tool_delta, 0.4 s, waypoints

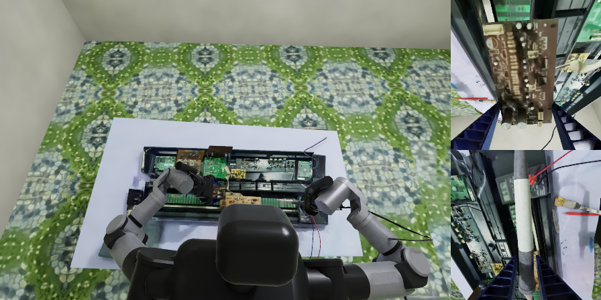R 329 1063 283, -2 99 16, -21 15 -97, 26. L -34 1151 360, 51 86 8, 3 -11 99, 69. Camera 1318, 0 89 46, 100 0 0

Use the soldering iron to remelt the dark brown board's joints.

R504499499500501500474 L545492520502534500460
